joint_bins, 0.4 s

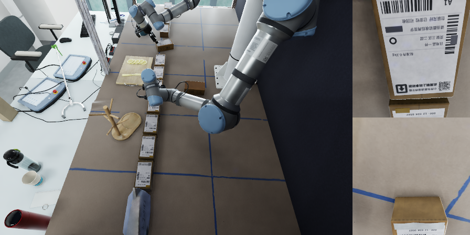R joints 56 -36 53 -115 132 1, 621 -334 89, -47 -16 -87, 33 -95 0, 88. L joints -51 -120 -71 -146 -137 -161, 571 252 81, 0 -48 -88, 100 -1 0, 87. Camera 408 1111 1003, 1 -57 -82, -100 -3 1

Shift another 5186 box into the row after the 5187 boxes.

134 119 122 138 163 119 255 128 128 128 128 128 128 255
